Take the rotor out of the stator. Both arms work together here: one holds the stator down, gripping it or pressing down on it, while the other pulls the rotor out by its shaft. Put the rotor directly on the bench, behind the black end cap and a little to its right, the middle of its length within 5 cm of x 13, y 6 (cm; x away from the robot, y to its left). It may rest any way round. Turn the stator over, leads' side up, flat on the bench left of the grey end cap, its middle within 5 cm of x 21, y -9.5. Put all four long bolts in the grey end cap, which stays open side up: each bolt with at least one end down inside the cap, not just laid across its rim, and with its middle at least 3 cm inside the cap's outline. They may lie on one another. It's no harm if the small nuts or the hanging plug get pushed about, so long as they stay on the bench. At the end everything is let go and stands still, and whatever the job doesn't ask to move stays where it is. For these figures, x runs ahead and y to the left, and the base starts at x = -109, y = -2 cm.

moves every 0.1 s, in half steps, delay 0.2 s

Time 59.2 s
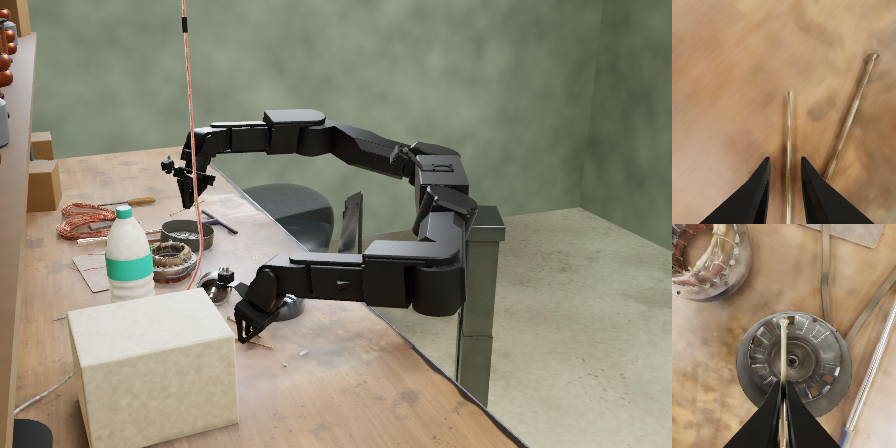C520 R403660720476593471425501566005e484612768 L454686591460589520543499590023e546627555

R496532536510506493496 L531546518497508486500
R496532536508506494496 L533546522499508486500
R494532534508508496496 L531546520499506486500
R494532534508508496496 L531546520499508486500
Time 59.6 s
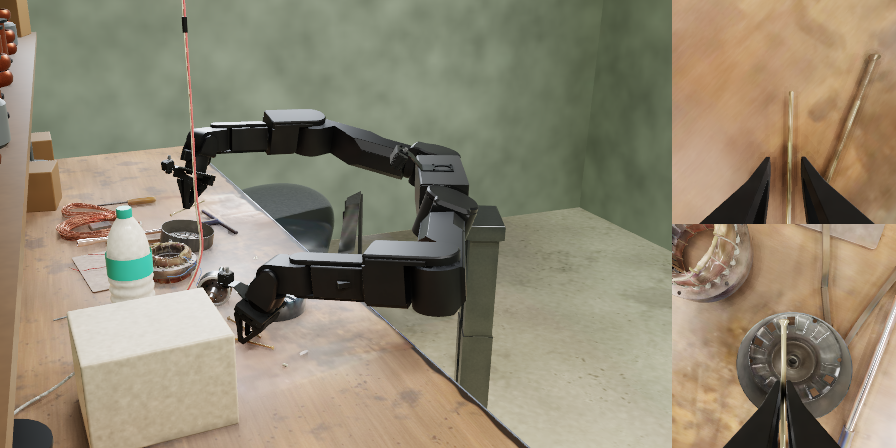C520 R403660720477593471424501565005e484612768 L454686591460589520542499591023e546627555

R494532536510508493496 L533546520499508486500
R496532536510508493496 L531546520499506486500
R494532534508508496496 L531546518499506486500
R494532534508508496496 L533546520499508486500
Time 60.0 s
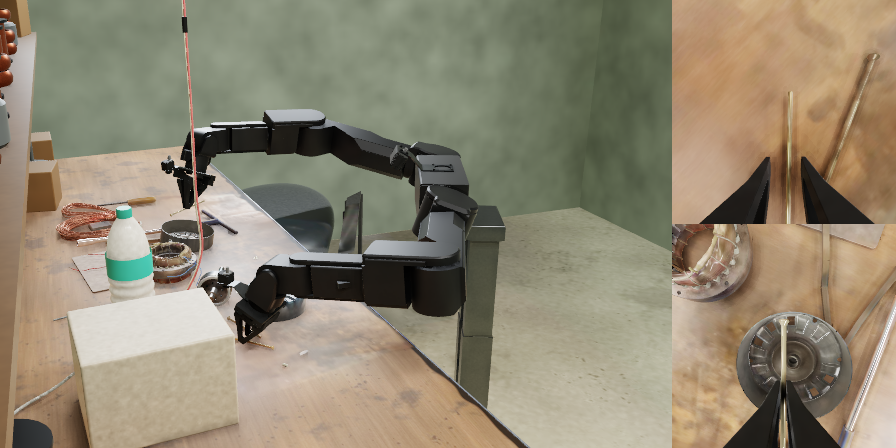C520 R403660720477593471424501566005e484612768 L454686591460589520542499591023e546627555

R496532534510508495496 L533546520499508486500
R496532534510508495496 L531546520499506486500
R496532534508506496496 L531546518499506486500
R496532536508506494496 L533546520499508486500
R494532538510508493496 L533546520499508486500
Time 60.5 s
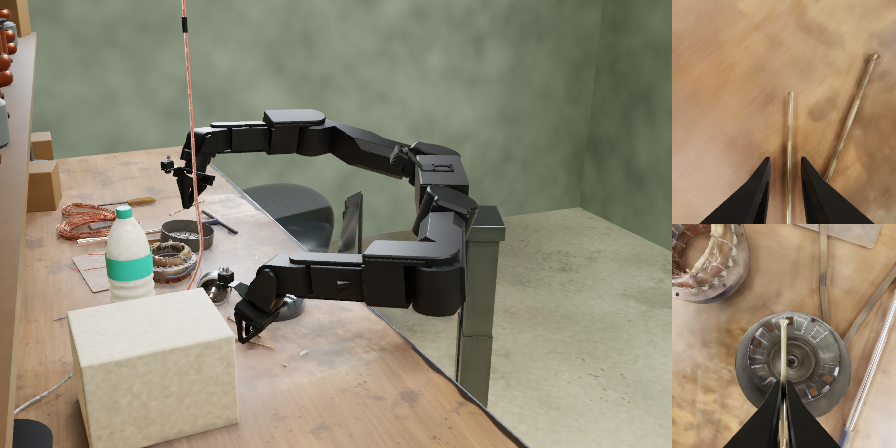C520 R402660720476593471425501566005e484612768 L454686591460589520542499591023e546627555

R494532536510508495496 L531546518499506486500
R496532534508508496496 L531546518499506486500
R496532534510506493496 L531546520499508486500
R496532536510506493496 L533546520499508486500
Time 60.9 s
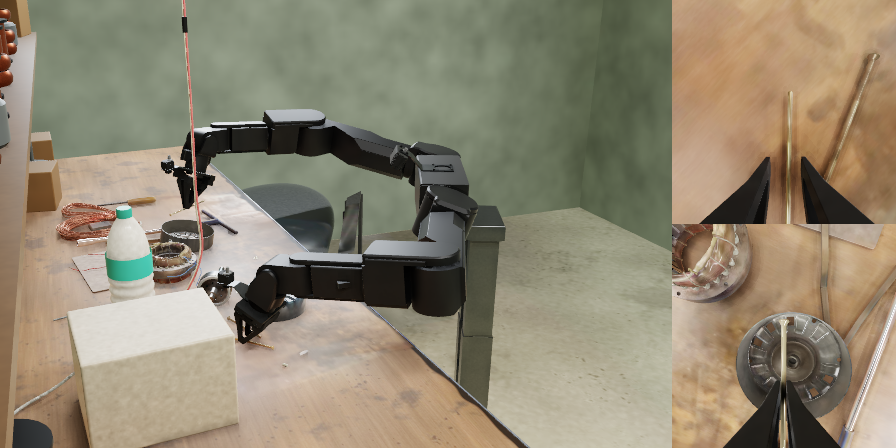C520 R402660720476593471425501566005e484612768 L454686591460589520543499590023e546627555

R494532534508508496496 L531546518499506486500
R494532534508508496496 L531546518499506486500
R496532534510508495496 L531546518497506486500
R496532534510508493496 L531546518499506486500
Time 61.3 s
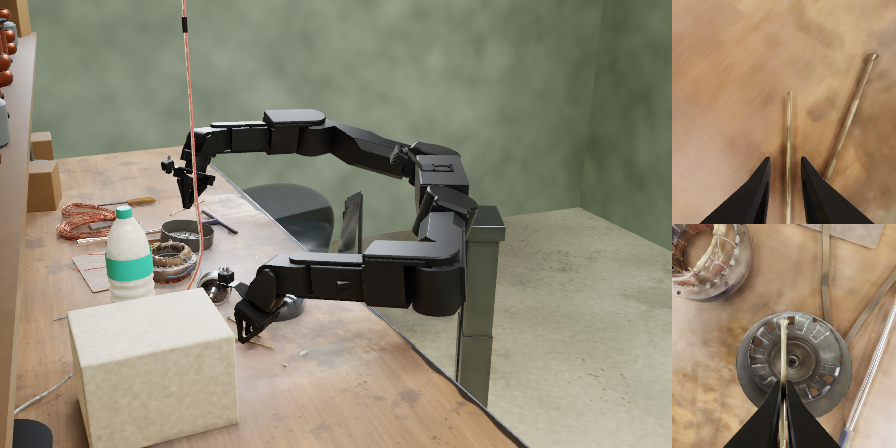C520 R402660720476593471425501566005e484612768 L454686591460589520543499590023e546627555

R496532536508506494496 L533546520499508486500
R494532534508506496496 L533546520499508486500
R494532534508508496496 L531546520499506486500
R494532534510508495496 L531546520499506486500
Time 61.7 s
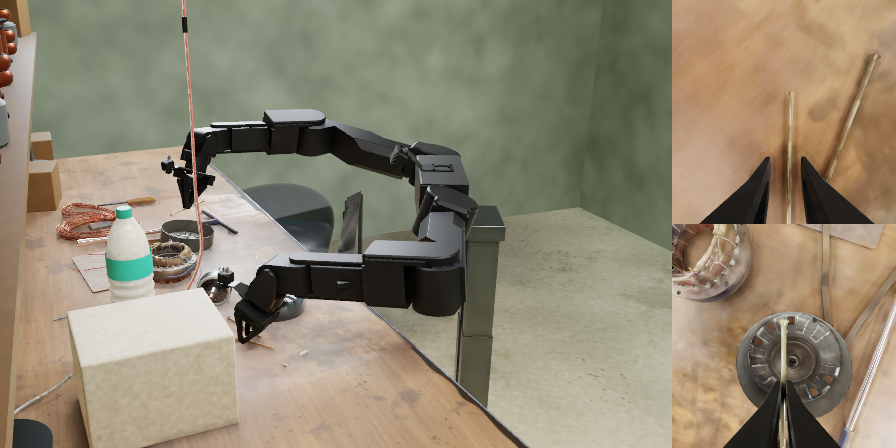C520 R403660720476593471424501565005e484612768 L454686591460589520543499590023e546627555

R494546536510508493496 L531550522499508488500
R494558538510508493496 L532552524499510488500
R493586545511510491496 L534560524497510486500
R493606549515512489496 L534566526497510486500
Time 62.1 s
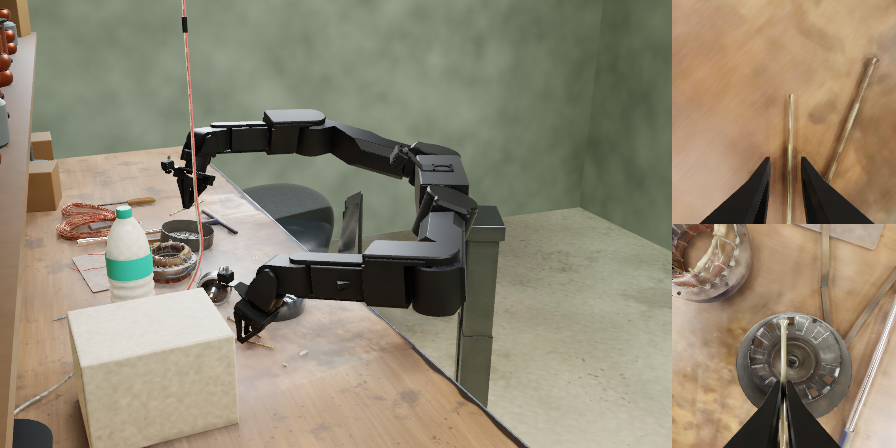C520 R402660720476592471425501566005e483613768 L454686591458589520543499590023e546627555

R495622550515512487496 L536568528499510484500
R497624548513510489496 L538568526499510484500
R499602542513510491496 L538568524499510484476
R500586540511508491496 L539570522497508482476
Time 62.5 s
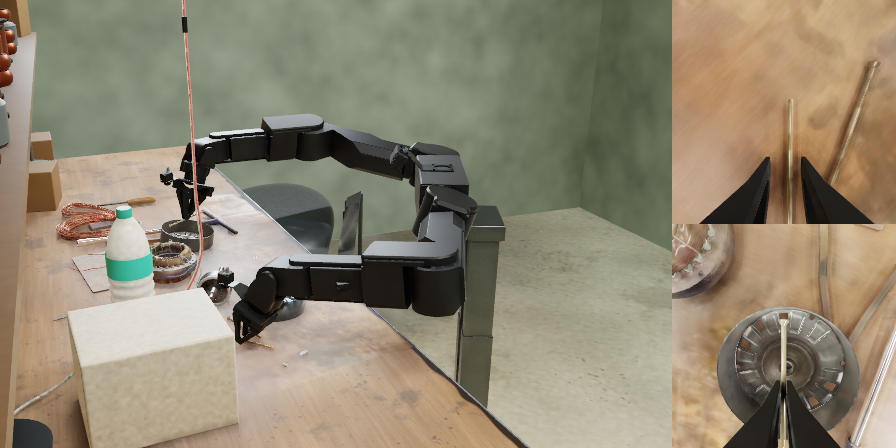C520 R401670722476593473426500567005e482616768 L453687591457588521543500590023e545627555

R502568536509506491514 L539568520497506482491
R504560536511506491511 L541568519497508480500
R502546536511506491508 L541568519497508480500
R502536536511506491500 L541568519499508480500
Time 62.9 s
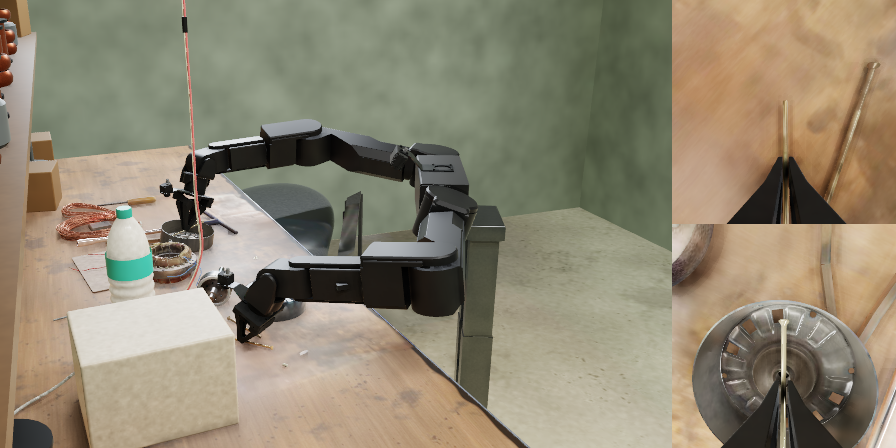C520 R400676722476594474427500568015e481619767 L452688592456587521544501590004e545627555

R506498534510506493500 L543556521499508480496
R510462535510508495500 L543546521499508480496
R548448529506510498500 L533498516497508482496
R586446523504508500500 L521454513499506484496
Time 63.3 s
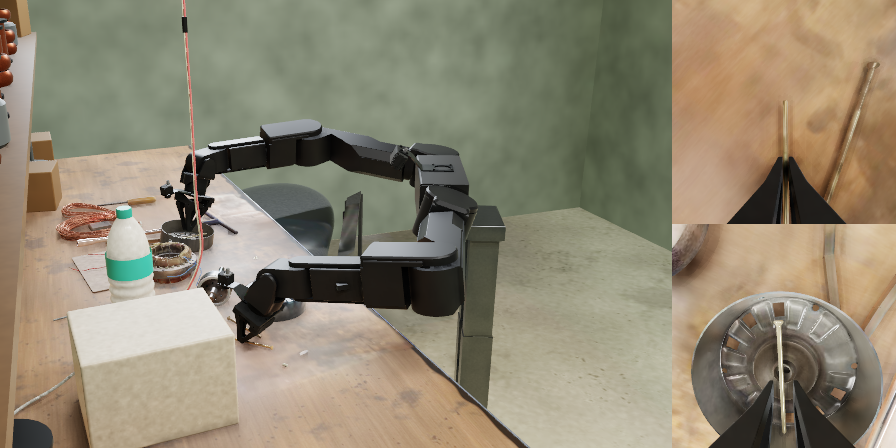C520 R402675723478595477427500569015e482618769 L453687592456587521544501590004e545627555

R625470520504502496506 L495424522500506494496
R641488508506502494506 L480420529500506496496
R650496501506500496506 L472454576500506494496e441488514
R648496503504500496500e559488579 L466482606498504496496e421488521
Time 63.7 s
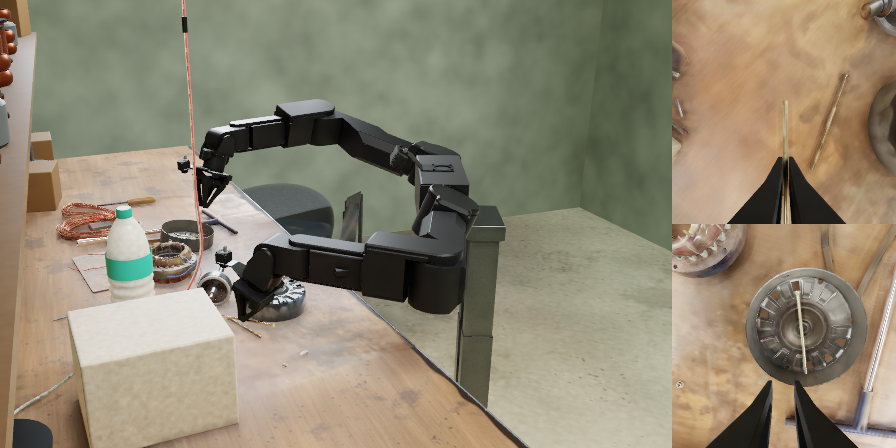C520 R420659724474594478434499575019e493607784 L452670593460589522545498589004e543625556

R651510513504502496500e557500577 L474520642497512490496
R647520515502504496500 L481532655497514488496
R649530515504502496500 L481530655497514490496
R641530516504502498500 L479530652497514490496
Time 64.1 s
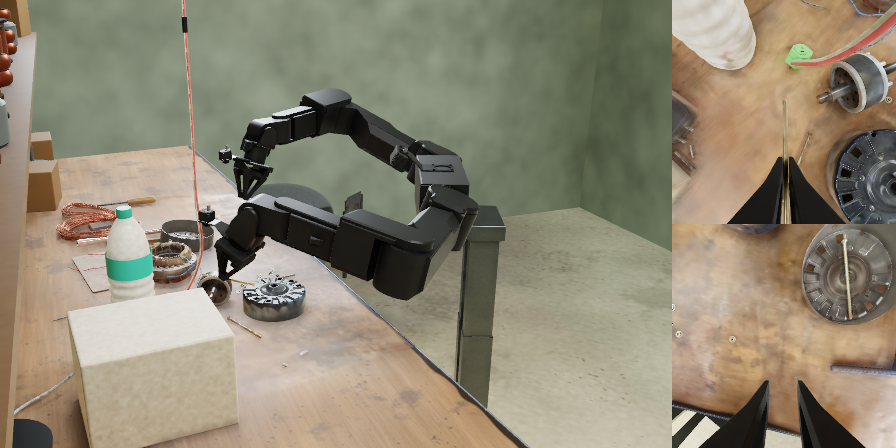C520 R447654723471593478438500578022e504602797 L440657612454586521541499591004e529620561

R615532517504502494500 L479534650497512490496
R587528519504502496500 L477538646495510490496e388502575
R545524517504504496500e507518520 L477548644495510490496e391514581
R523522517504502494500e501520514 L470554638497508490496
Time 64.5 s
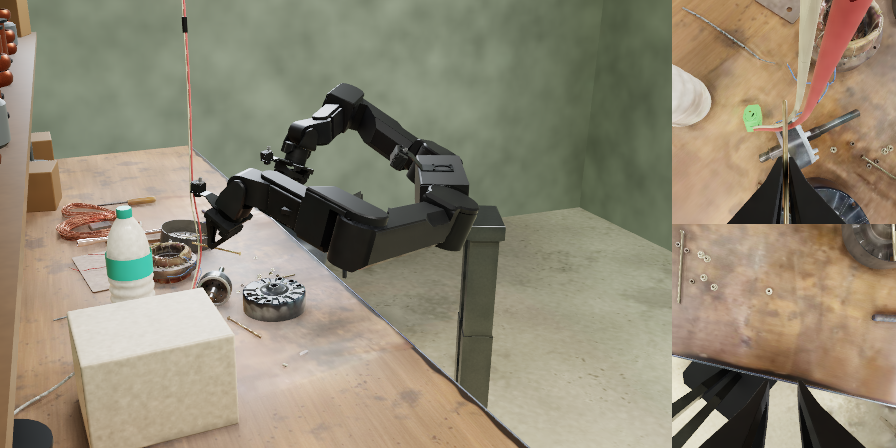C520 R468655723470593477439499579022e511601803 L432652636451584523542500591004e512614572

R501522516502504494500 L468558636497506490496
R497528520504506492500 L466560634498504492496
R497528520502506492500 L468570634495506490496
R497528520502506492500 L468576632495506490496e417544613
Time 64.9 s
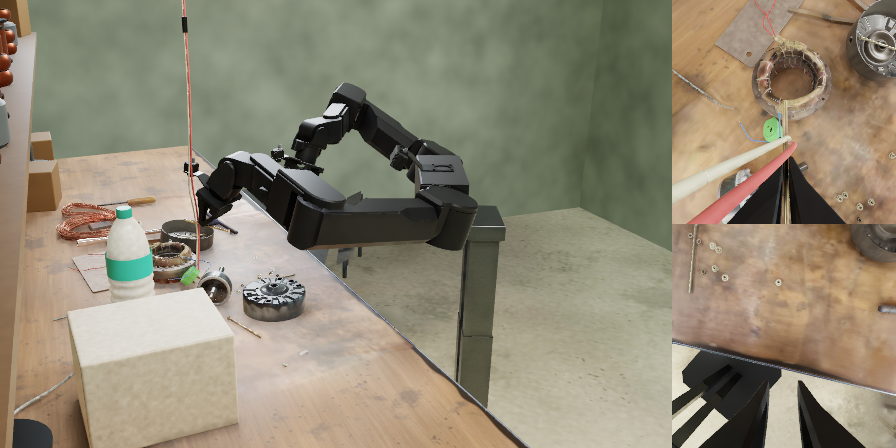C520 R472654722469592477438498578022e513600805 L421649666449582525543500590004e492612592

R497528520504508492500 L464584632496504492496e423556619
R497528520504506492500 L468596636499504488496
R499528518504504492500 L466596634495504490496
R497528518504506492500 L462588629496500492496
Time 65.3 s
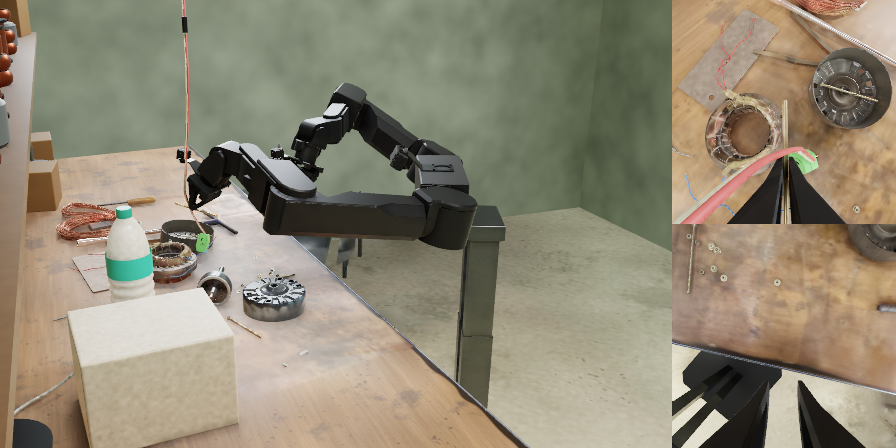C520 R472654723468592477438498579022e513601805 L412649689446580527544500590004e480614612

R497528518504506492500 L465588614496500492496
R497528518504506492500 L470590604496502492496e475558618
R497528518502506492500 L482586569495500490496e483556583
R497528518504506492500 L497588548497500486496
